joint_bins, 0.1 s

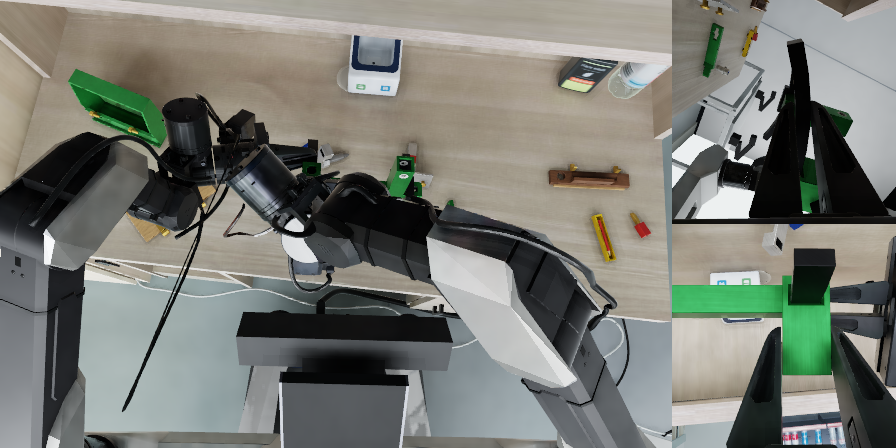R joints 59 131 -108 28 -42 -135, 365 38 197, 60 4 -80, 3 100 7, 26. L joints -19 132 -60 -58 -56 -88, 417 46 156, 20 -96 -20, 45 -9 89, 8. Camera 152 -2 830, 23 0 -97, 2 -100 0

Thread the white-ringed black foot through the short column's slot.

128 128 128 128 128 128 0 128 128 131 123 128 130 0
